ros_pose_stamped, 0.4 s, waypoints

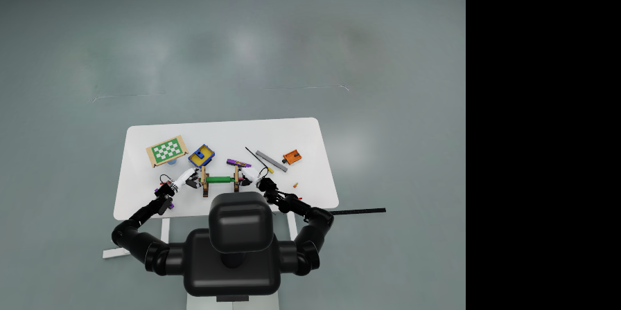R 422 -26 60, -1 87 -50, 100 1 0, 43, tips -45 117 186, -46 179 203, -49 123 148, -68 130 138, -88 137 128. L 422 144 80, 0 -98 -21, 100 0 0, 43, tips 36 105 189, 38 183 200, 43 125 148, 65 130 140, 85 134 133. Camera -90 -7 1309, 47 0 -88, -1 -100 0
right_pose: {position: {x: 0.4225, y: -0.0260, z: 0.0595}, orientation: {x: -0.608, y: -0.616, z: -0.352, w: 0.357}}
right_gripper: {position: 0.0429}
right_thumb: {thumb_x: -0.0447, thumb_y: 0.1166, thumb_z: 0.1861}
right_index: {index_x: -0.0457, index_y: 0.1786, index_z: 0.2031}
right_middle: {middle_x: -0.0492, middle_y: 0.1234, middle_z: 0.1485}
right_ring: {ring_x: -0.0683, ring_y: 0.1300, ring_z: 0.1377}
right_little: {little_x: -0.0875, little_y: 0.1368, little_z: 0.1278}
left_pose: {position: {x: 0.4219, y: 0.1439, z: 0.0799}, orientation: {x: 0.550, y: 0.549, z: -0.446, w: 0.444}}
left_gripper: {position: 0.0425}
left_thumb: {thumb_x: 0.0357, thumb_y: 0.1052, thumb_z: 0.1891}
left_index: {index_x: 0.0383, index_y: 0.1831, index_z: 0.2003}
left_middle: {middle_x: 0.0433, middle_y: 0.1250, middle_z: 0.1476}
left_ring: {ring_x: 0.0646, ring_y: 0.1302, ring_z: 0.1405}
left_little: {little_x: 0.0854, little_y: 0.1342, little_z: 0.1330}

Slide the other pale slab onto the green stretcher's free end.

right_pose: {position: {x: 0.4225, y: -0.0262, z: 0.0595}, orientation: {x: -0.610, y: -0.615, z: -0.349, w: 0.356}}
right_gripper: {position: 0.0000}
right_thumb: {thumb_x: -0.0447, thumb_y: 0.1165, thumb_z: 0.1861}
right_index: {index_x: -0.0456, index_y: 0.1787, index_z: 0.2031}
left_pose: {position: {x: 0.4216, y: 0.1439, z: 0.0794}, orientation: {x: 0.550, y: 0.550, z: -0.446, w: 0.443}}
left_gripper: {position: 0.0733}
left_thumb: {thumb_x: 0.0352, thumb_y: 0.0992, thumb_z: 0.1887}
left_index: {index_x: 0.0362, index_y: 0.1959, index_z: 0.1979}
